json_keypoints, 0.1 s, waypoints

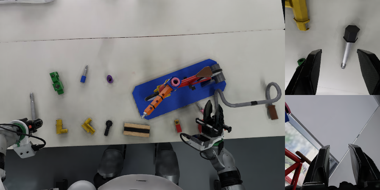R 249 -195 200, 72 15 67, -44 -65 62, 23. L 188 369 60, 25 0 -97, -25 96 -7, 44. Camera 176 -7 862, 15 2 -99, 3 -100 -1
{"right": {"points": [161.9, -213.5, 119.4, 258.4, -180.9, 186.5, 239.4, -209.2, 213.5]}, "left": {"points": [158.2, 368.8, 176.2, 180.2, 399.8, 57.9, 196.6, 337.9, 62.1]}}

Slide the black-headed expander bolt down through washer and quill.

{"right": {"points": [161.8, -213.0, 119.8, 258.5, -180.6, 186.8, 239.3, -209.3, 213.9]}, "left": {"points": [151.3, 375.3, 172.0, 167.6, 407.9, 53.2, 182.5, 345.4, 55.5]}}
